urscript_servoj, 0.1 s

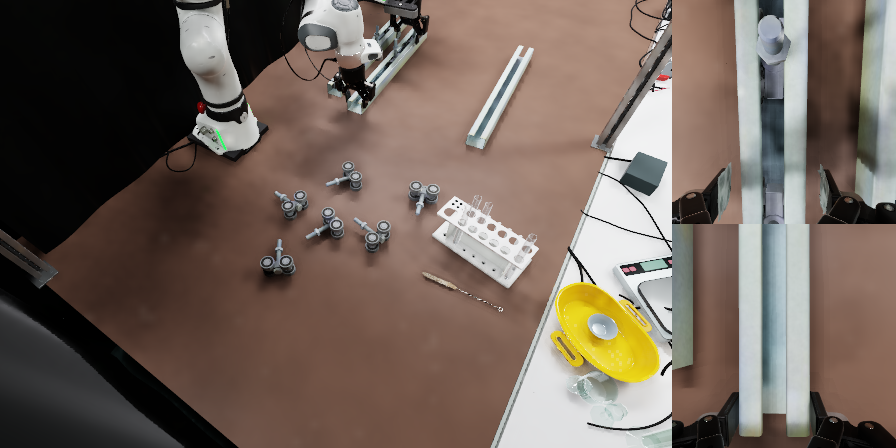R joints 45 9 8 -158 30 172 -67, 257 -213 30, -1 14 -99, 100 2 0, 57. L joints -24 11 -29 -150 17 159 22, 247 175 46, 0 0 -100, -100 -1 0, 70. Camera 843 -1145 870, -36 46 -81, 84 54 -7
servoj([0.7886, 0.1658, 0.1378, -2.7502, 0.5149, 3.0045, -1.1676]) # right
rq_move(77) # right
servoj([-0.4216, 0.1909, -0.5021, -2.6243, 0.2911, 2.7836, 0.3811]) # left
rq_move(37) # left

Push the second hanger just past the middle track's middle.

rq_move(159) # right
servoj([-0.4602, 0.2564, -0.4427, -2.6051, 0.3882, 2.8213, 0.3107]) # left
rq_move(161) # left
